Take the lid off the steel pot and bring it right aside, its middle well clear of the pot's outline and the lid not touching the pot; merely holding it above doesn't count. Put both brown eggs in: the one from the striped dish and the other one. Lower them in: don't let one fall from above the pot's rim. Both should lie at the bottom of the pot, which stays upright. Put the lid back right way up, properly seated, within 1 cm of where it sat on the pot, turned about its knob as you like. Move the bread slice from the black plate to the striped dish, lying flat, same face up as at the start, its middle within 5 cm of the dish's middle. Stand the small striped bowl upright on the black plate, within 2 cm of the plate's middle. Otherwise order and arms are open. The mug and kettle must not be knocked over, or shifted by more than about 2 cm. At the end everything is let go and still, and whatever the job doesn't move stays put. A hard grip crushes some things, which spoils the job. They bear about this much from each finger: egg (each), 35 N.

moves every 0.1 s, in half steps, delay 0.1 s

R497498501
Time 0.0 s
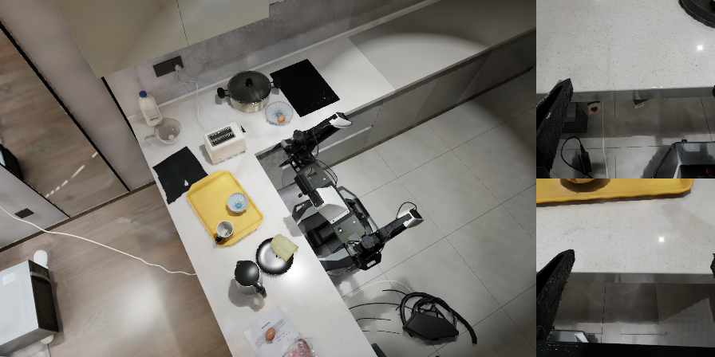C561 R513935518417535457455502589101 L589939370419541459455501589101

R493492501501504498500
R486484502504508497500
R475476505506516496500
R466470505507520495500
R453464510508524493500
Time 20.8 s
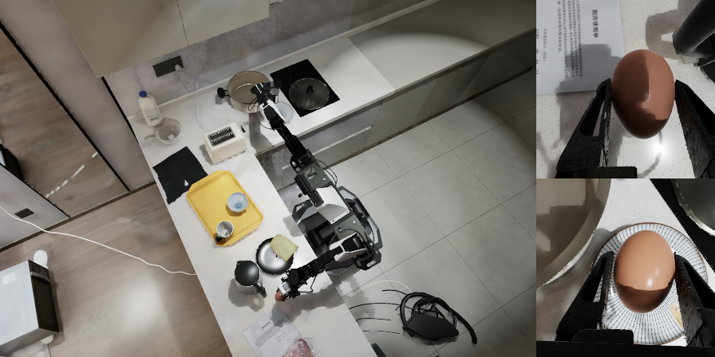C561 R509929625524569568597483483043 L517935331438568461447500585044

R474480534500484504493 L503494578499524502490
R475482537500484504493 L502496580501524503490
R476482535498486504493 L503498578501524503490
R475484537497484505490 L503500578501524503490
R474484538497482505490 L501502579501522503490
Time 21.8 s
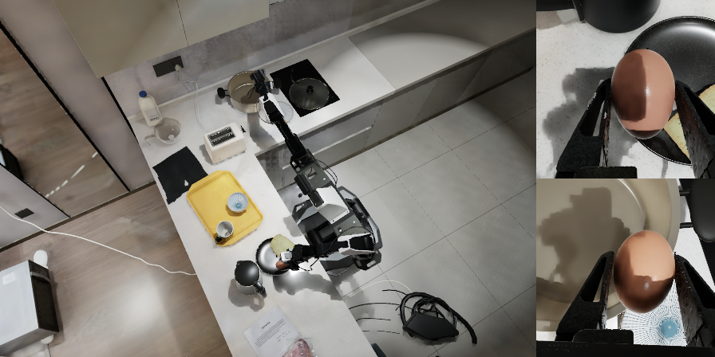C561 R495921641497573569598491515043 L518937369428568488484500599044

R474496538496478504490 L496508579502522501490
R476498539496480504490 L496510579502522501490
R476502539496480504490 L493514580502522501490
R476506539496478504490 L494518578500522500490
R478508536496480503504 L494516573500520500490
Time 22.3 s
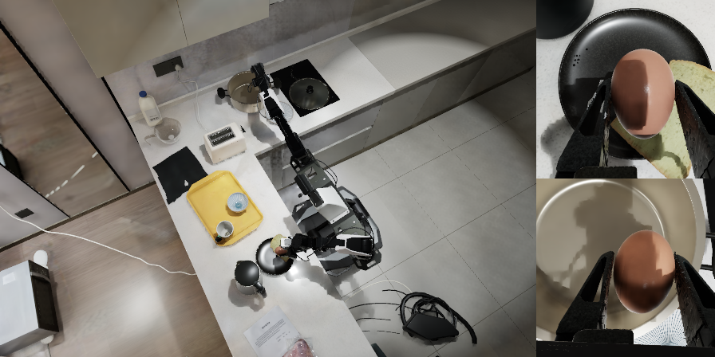C561 R488919649480574564594495535043 L517938387426567501502500600044

R487510527497488501490 L497510550500512500490
R490512520496490503493 L497508541500510500490
R489510517496490503493 L496506538502510501490
R489508517497490501493 L495508536502510501490
R491506513497492501490 L496506530500508500490
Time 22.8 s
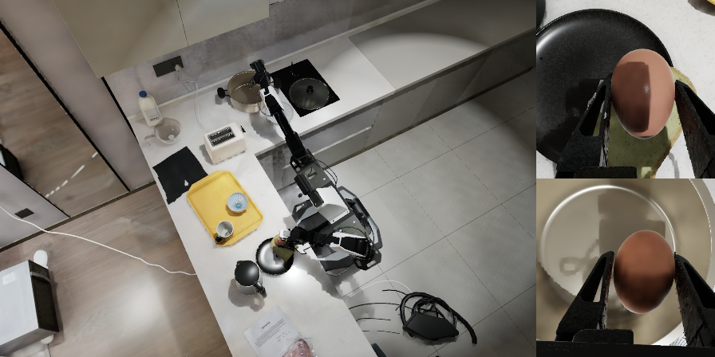C561 R484921654472576559589498545043 L517941399427567509512500599044

R494506513497494501490 L496506525500508500490
R495506511499494502490 L498504521500506500490
R496504509 L497502519502504501490
R496504507500496500504 L495500518501504503490
R494502508499494502490 L496502516501504503490
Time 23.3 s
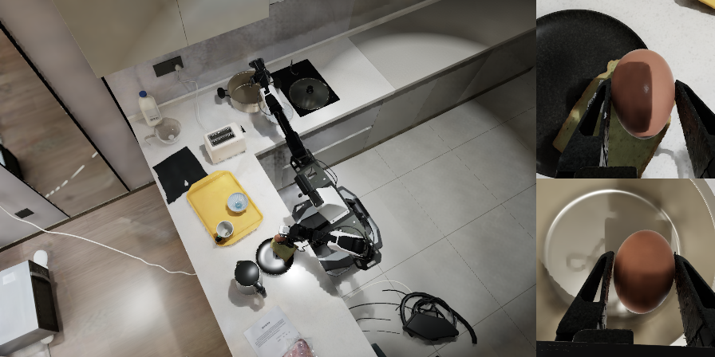C561 R483922656468576556587499550043 L517943404428568513518500598044

R494502508499494502493 L498502517
R499502506500498500493 L497500510
R501502503500500500493 L499500506
hold
hold
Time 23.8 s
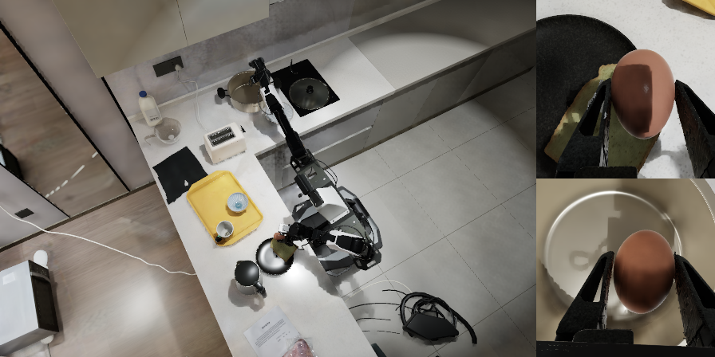C561 R482923657466576555585500552043 L516943406427567514519500598044

hold
hold
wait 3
R499524502 L495508529500510500490
R497548505498500499490 L491514558500518500490
R495564502 L491522576499522497490
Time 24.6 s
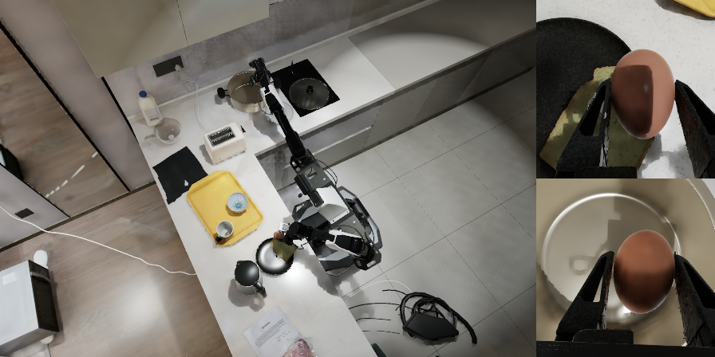C561 R482924658466576556585500552043 L516944409428567517522500597044

R492568503495500497490 L488518577500522500490
R493568501 L485516573502520501490
R496570504 L485516573502520501490
R496572504495500497490 L485516575500522500490
R496572503495500497490 L483518574500520500490
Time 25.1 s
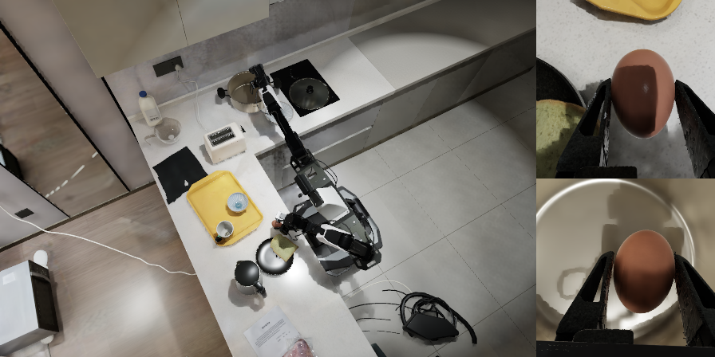C561 R481938659466577555585500552043 L513949427432568529540500592044

R496578504 L485530566500518500490
R496584504496500496490 L487542561500518500490
R496588504494500495490 L488548559500516500490
R496566503 L489532539502510501490
R499546502 L495526518
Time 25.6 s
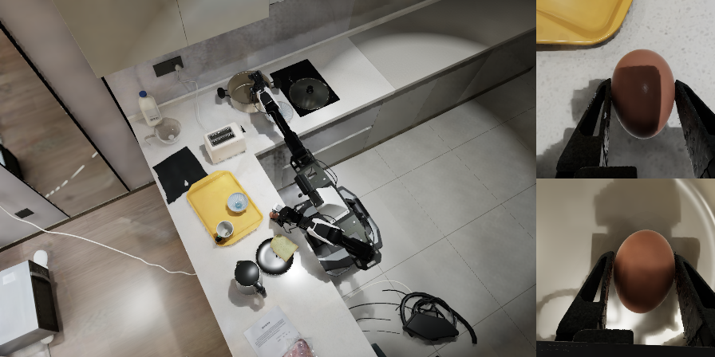C561 R480955661468579553585500553043 L510958442438568539553500585044

R499534502 L496524503
R497518501500500500514 L496514498500500500525
R499512497498500499514 L499508497498500499525
R499506497498500499510 L501504498498502499516
R499506497
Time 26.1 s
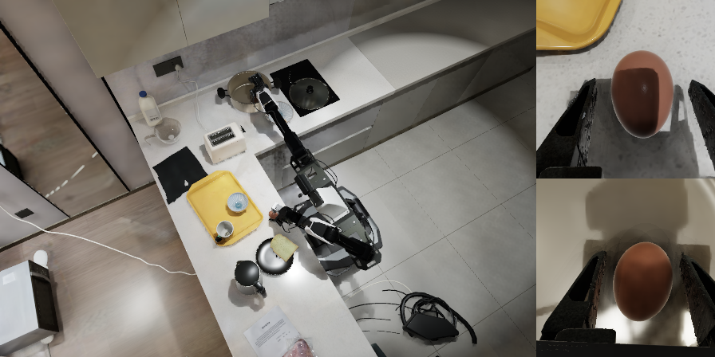C561 R480960662468579552585500552055 L509960444437567540554500584066

R499504497
R497504496
R496504498
R499488497 L504482496
R502470496 L511464492
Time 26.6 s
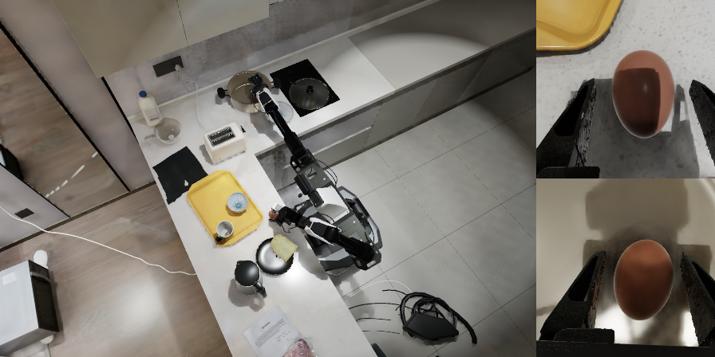C561 R480960661468580552585500552055 L510961444438567540554500584067

R503442495504500502509 L511454492
R502418496507500504509 L505450494
R503406495507500504506 L507458495
R499428497505498503500 L506470496
R500432496505498503509 L505468498
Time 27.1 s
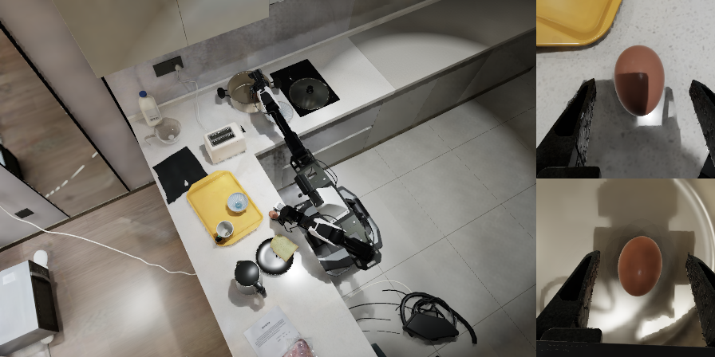C561 R481948660468579553585500552064 L512953442439568540555500583067

R503426495504500502509 L506466496
R507422495504500502505 L506462496
R501438498505500503500 L502470496
R501448498505500503509 L504474497
R502456496501500503509 L504478497
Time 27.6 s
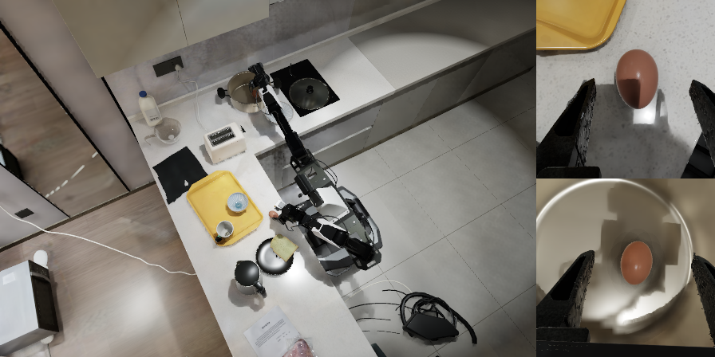C561 R481933658467577554585499552073 L514948441439568540555500583067

R505458498501500503505 L504476497
R504464500 L503480499
R504474500 L503482499
R502478501 L501486498
R504482502 L501486498
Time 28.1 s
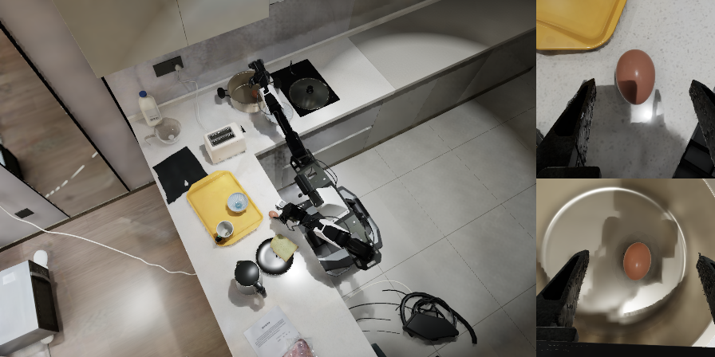C561 R481925657466577555585500552080 L515944441439568540555500583067

R504484502 L501486498
R504484500502500501500 L501486498
R504482500 L501486498
R504488500 L500490500
R504492502 L500492500
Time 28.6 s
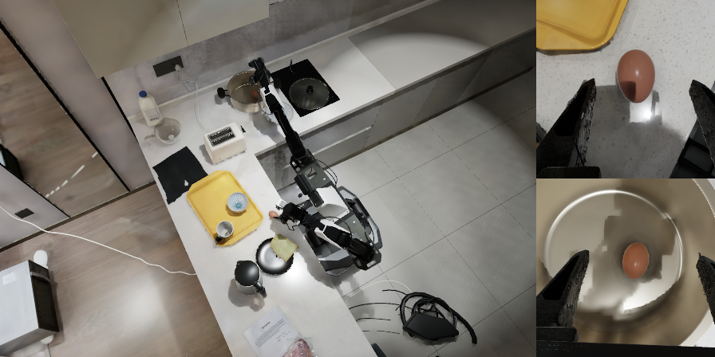C561 R482923657466577555585500552080 L515943440439568540555500583067

R502496501 L500494500
R502496501 L500494500
L500494500
L500494500
hold
hold
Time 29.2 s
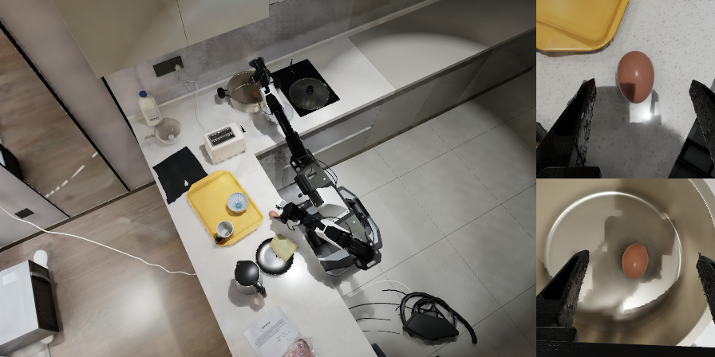C561 R482922657466576555585500552080 L515942440438568540555500584067

hold
hold
R479498480503494495510 L513496484504496497500
R458494459504488491510 L525494468506494496500
R441492443507486490506 L532492458504494496500
R437488439507484490507 L531494455504492496505
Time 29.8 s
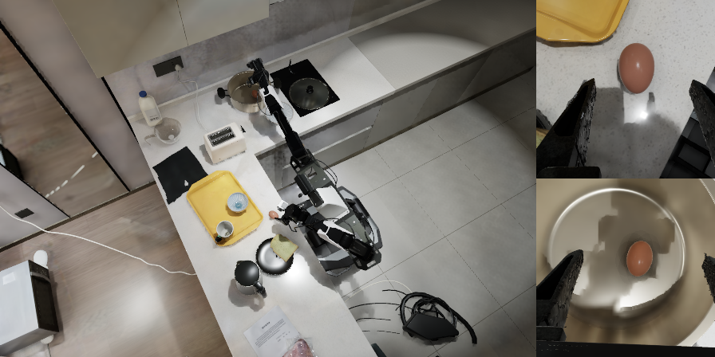C561 R479922653467577555583496555089 L518941437438568540553497585067

R439488438507484490507 L531492457506492496505
R444488438507484490509 L533494456504492496506
R446490435508484488506 L533494456504492497500
R447490435507484490500 L531494455504492497500
R449488432507484490500 L531496455504492497500
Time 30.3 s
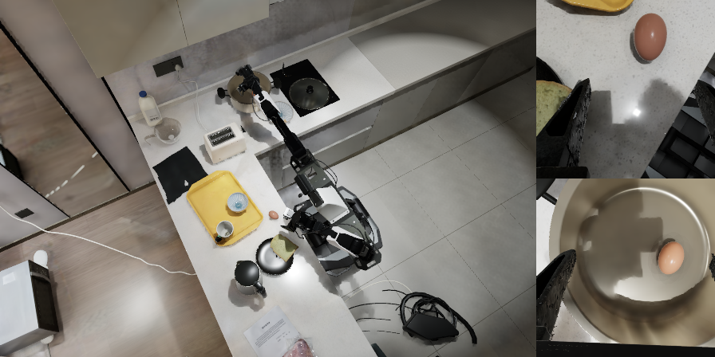C561 R466920640467576555575485565099 L525938427437567539546492588074

R454488432507484490500 L531496455505490498500
R455490430507484490500 L533498456505490498500
R458488427507484490500 L533496456503490499507
R459488426507482490500 L531494455504490500507
R463488427508482493500 L531494455504490500500
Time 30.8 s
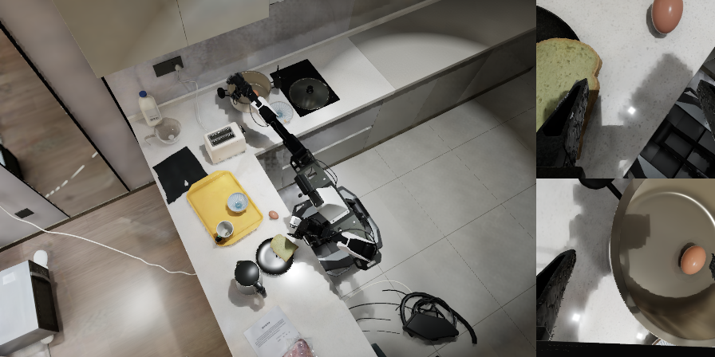C561 R455918625466576556564475573099 L533937417436567537539488591079

R466488425508484493500 L532496454502488501500
R470486422509484491500 L533496456504488502500
R468484421508482493500 L533498456504488502500
R473484421508482493500 L531496455504488502507
R479484422508482493500 L533496456503486504507
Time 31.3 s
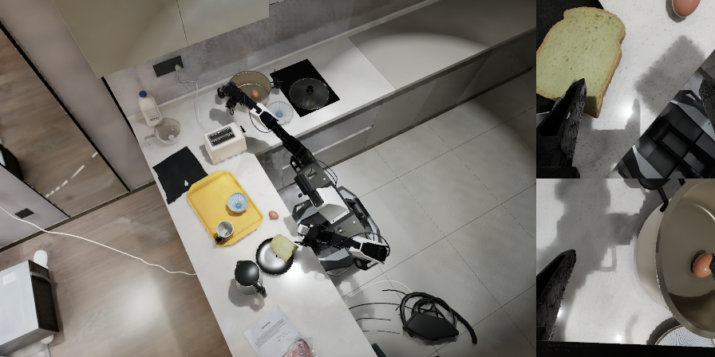C561 R448915608464575556551466579099 L541935406432565533531485594083

R482484424508482493500 L531496460501486503500
R485482423510482494500 L533496461501486503500
R489482420509482496500 L534496459501486503500
R490482419507482495500 L537498458500486504500
R494478419509480496500 L539500459500484504508
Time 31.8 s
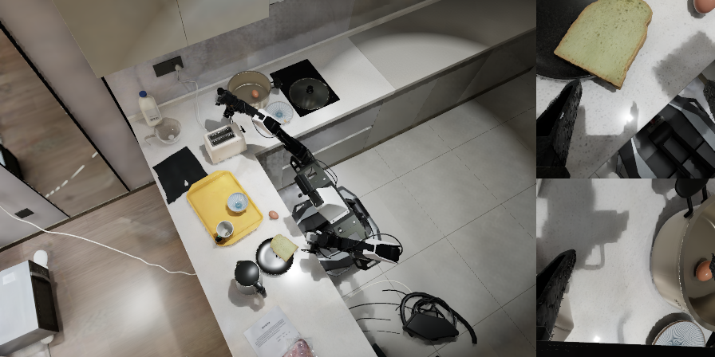C561 R444912591460573556537457583099 L548933396426562525520484597088

R498478419509480496500 L539498459500482504508
R502478420511482496500 L538498461500484504500
R505476420511480496500 L537498463497484505500
R510476418509478496500 L539500462497480505500
R513474421509480496500 L540498464497480505500
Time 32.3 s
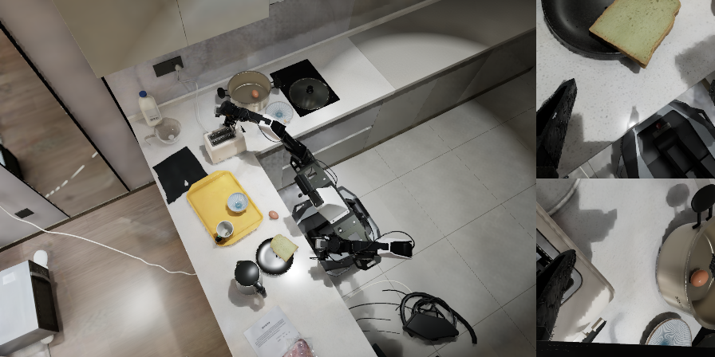C561 R444908573455570555521449583099 L557932387420559515507485599095

R519472422510480498500 L543498463495480506505
R523474424510478498500 L545500464494480508505
R524472425510478498500 L544500466495478506500
R530468428511478501500 L546500467495476506500
R537468431511478501500 L545498473493478510500
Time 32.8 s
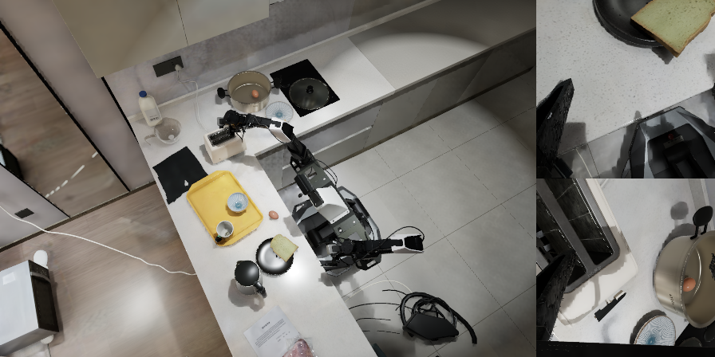C561 R448902556448567553505441581099 L567931378416554497489489599100

R540468433509478500500 L546500476491480509500
R545466438509476500500 L547502477490476506500
R548468444510476503500 L547502472487470504500
R548470450510480503500 L546504467485466504500
R533478465505486503500 L529502483491482504500
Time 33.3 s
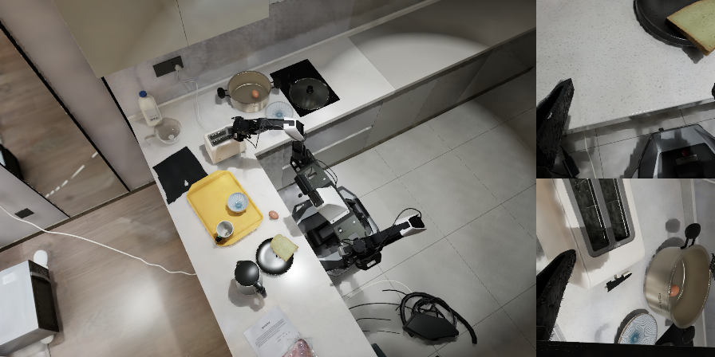C561 R457895542440563549491434574099 L577930372415547477471495595100

R527482473504486502500 L520504492494490504500
R530486481504488502500 L519504494495490502500
R529488483504490502500 L521504493495488502500
R525486486504492502500 L517504493495490502500
R520490488502492501500 L513504496497492501500
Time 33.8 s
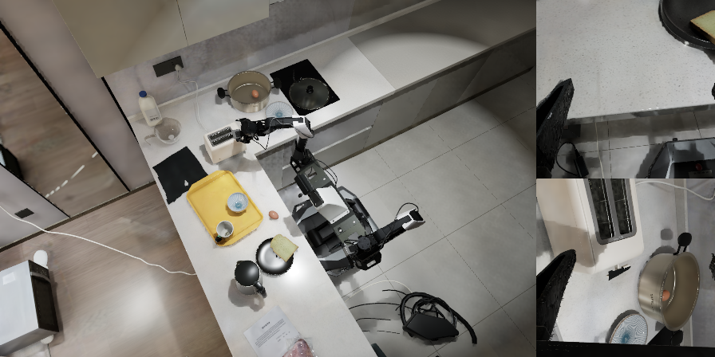C561 R464891537434560545485431570099 L582930370416543466462499592100

R516494490502494501500 L511504496498492499500
R515494492502494501500 L511504496497494501500
R516494490503494499500 L511502496497494501500
R515494492503494499500 L509504500497496501500
R512496490 L508504497
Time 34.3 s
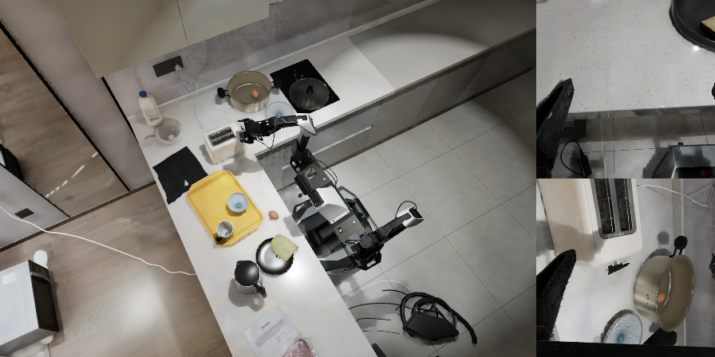C561 R467890535432560543481429568099 L585930369418541460456501590100

R507496495 L505504498
R504500497 L501504503
hold
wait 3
R492506489498494499500
R472524461496480491500
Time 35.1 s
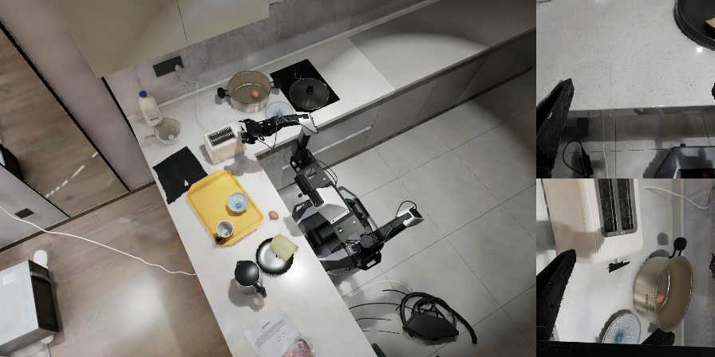C561 R468889534431559542480429567099 L586930368419541459455501589100

R447550418490460479500
R427580369484440470500
R424604323479424462500
R443622279479412458500
R478634245477402457500
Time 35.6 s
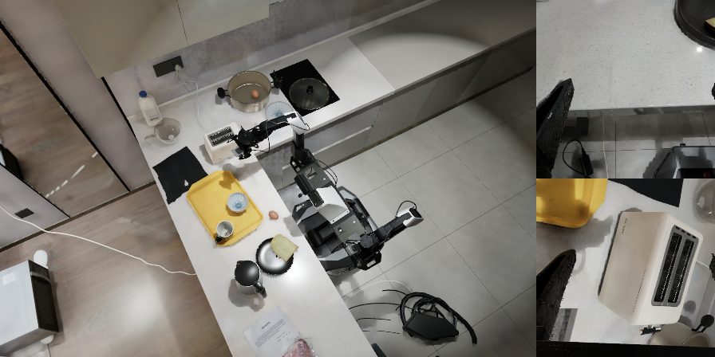C561 R456902505434575500437445555099 L586930368419541459455501589100

R528640218473394455500
R580638213473392455500
R562594323485436472500
R594588332484438474500
R647578305474418471500
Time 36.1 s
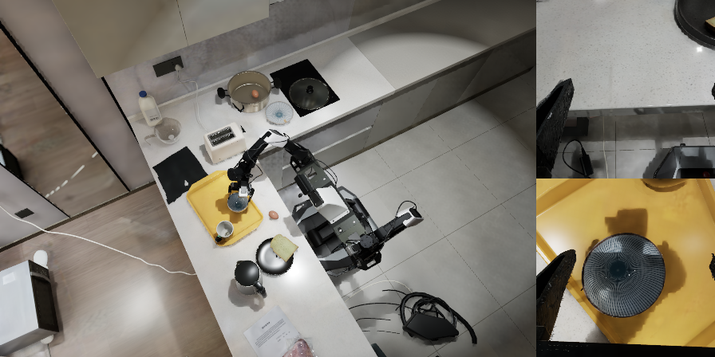C561 R467927447482582446403476497099 L586930368419541459455501589100

R697578286467406468500
R707584329475418470500
R690568372480432474500
R653548414485448481500
R596530452490470488500
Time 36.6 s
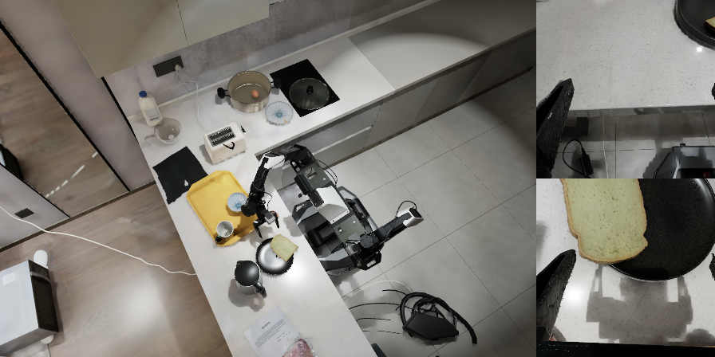C561 R509939408540564434421488440099 L586930368419541459455501589100

R541518480496488494500
R512508495
hold
hold
hold
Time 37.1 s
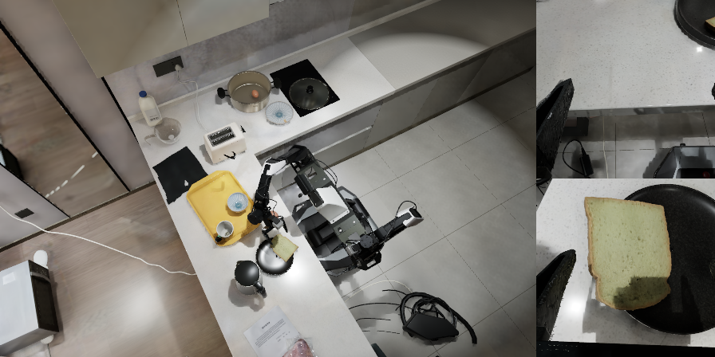C561 R518942404549560436426489433099 L586930368419541459455501589100

hold
R492528503504498493500
R483552507508496484500
R482580504513498484500
R489594499513498488500
R497594496510496489500
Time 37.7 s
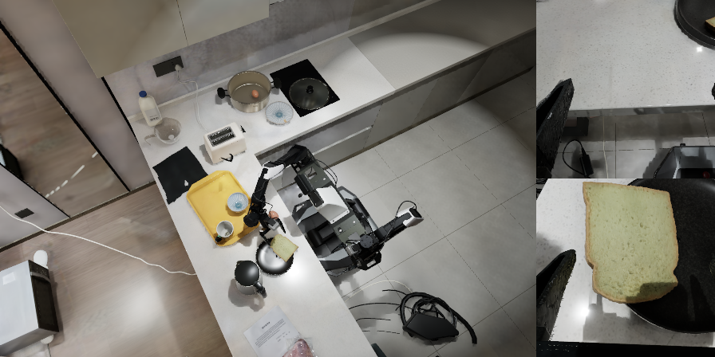C561 R516949404555557439427496431099 L586930368419541459455501589100

R498564499506498492500
R501544498504500496500
R504530497
R502516496500500500473
R500508500502500501473
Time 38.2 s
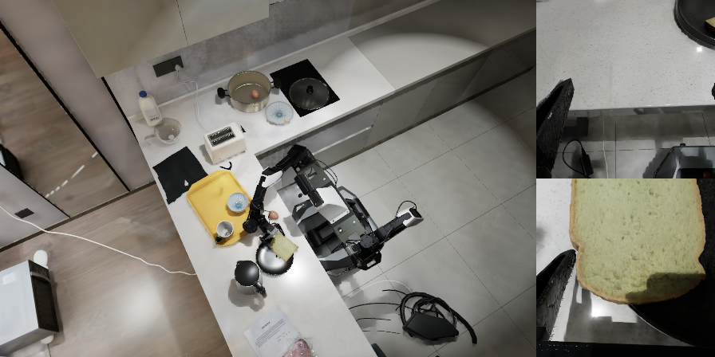C561 R516961403558557442428502430095 L586930368419541459455501589100

R500504500502500501483
R500504500500500500486
R500504500500500500487
R500502500500500500487
R500476504
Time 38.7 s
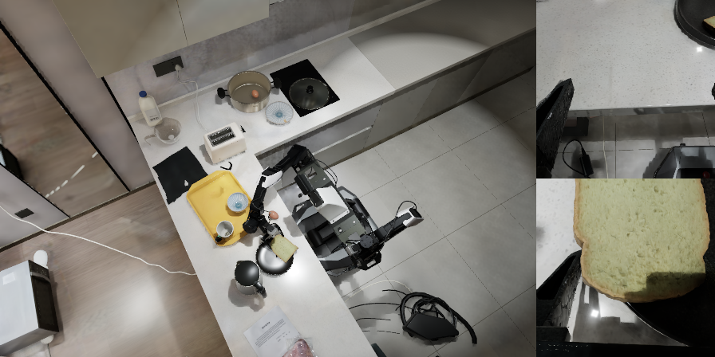C561 R516961403558557442428502430085 L586930368419541459455501589100

R501448507
R504422520
R503398526
R504424518
R501458507
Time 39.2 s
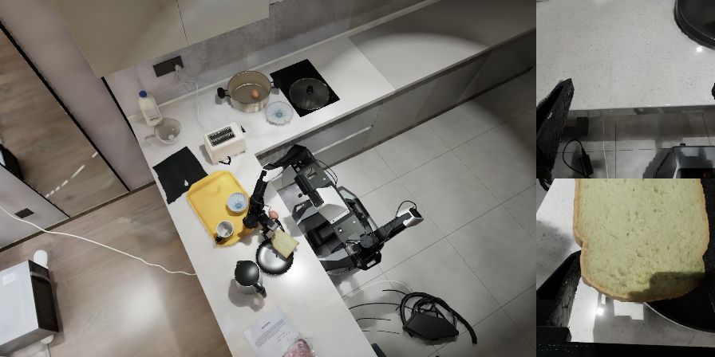C561 R517950407558557442428503430084 L586930368419541459455501589100

R499488502
hold
hold
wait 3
R484486519500510500490
R465472538500520500490
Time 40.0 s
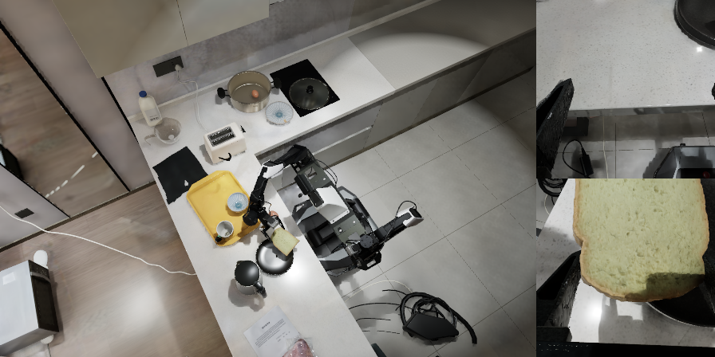C561 R517947408558557441428502431084 L586930368419541459455501589100

R453456553498524504490
R443444554495528506490
R447444556496526504490
R451448558497526505490
R451450558497526505490
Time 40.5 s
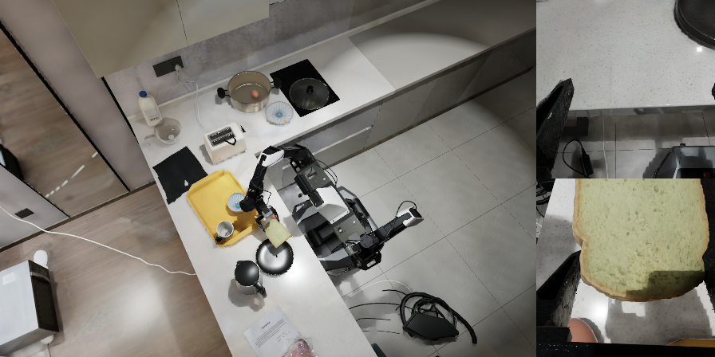C561 R507940420545558432415503447084 L586930368419541459455501589100

R453450557496526504490
R452450556496526503490
R453452557498526504490
R454452560497528505490
R457454559497526505490
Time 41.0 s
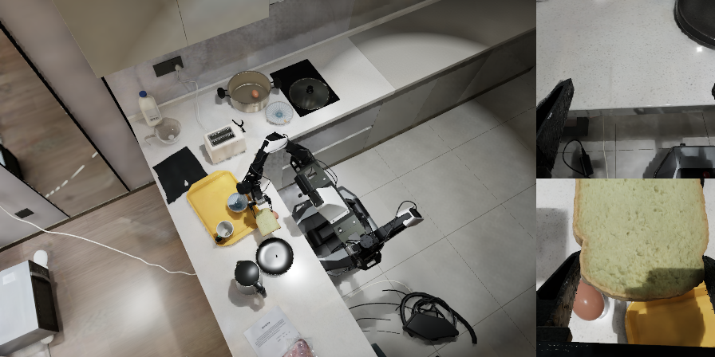C561 R497932433529558424406502466084 L586930368419541459455501589100

R458454562497526505490
R456454561497528505490
R458456562497528505490
R462456562497526505490
R463458564497528505490
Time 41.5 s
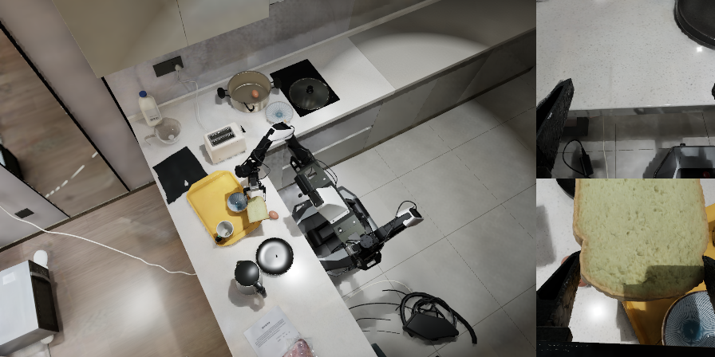C561 R487924447509559420401501489084 L586930368419541459455501589100

R464458563498528504490
R468458564498526504490
R468458567500528504490
R468462567500528504490
R470462568499528506490
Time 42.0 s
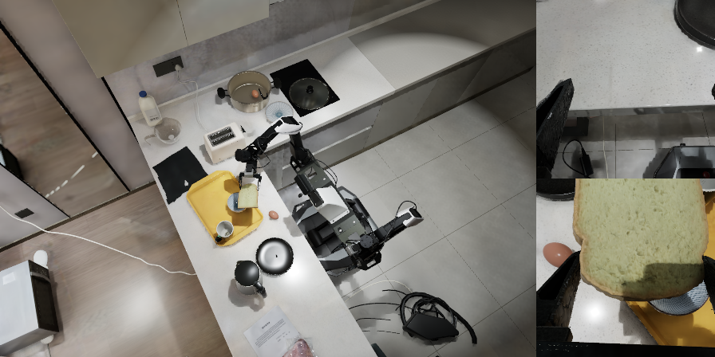C561 R478916462489559420401499512084 L586930368419541459455501589100

R474466570500530504490
R477468567500528504490
R479468568500526504490
R480470571501528503490
R481474569501530503490
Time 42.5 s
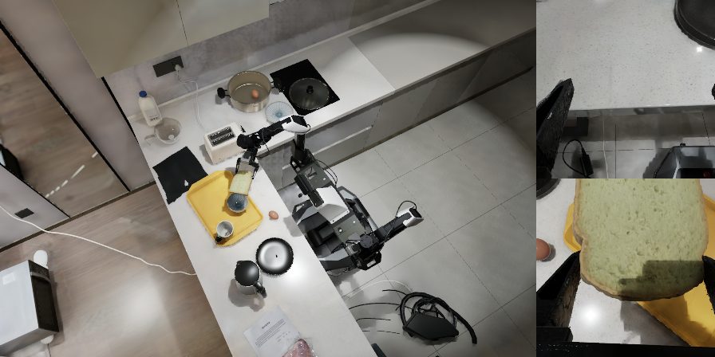C561 R472909478470559425406497535084 L586930368419541459455501589100

R485476571501530503490
R487478574503530504490
R489480571503528504490
R492482570503528504490
R494484575501530503490
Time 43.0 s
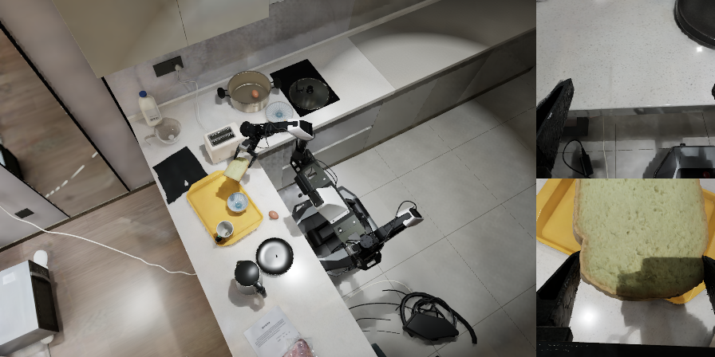C561 R468905494453559435417496556083 L586930368419541459455501589100

R496488570501528503490
R499492573504530502490
R502494575504530502490
R502494575504530502490
R507496575502530501490
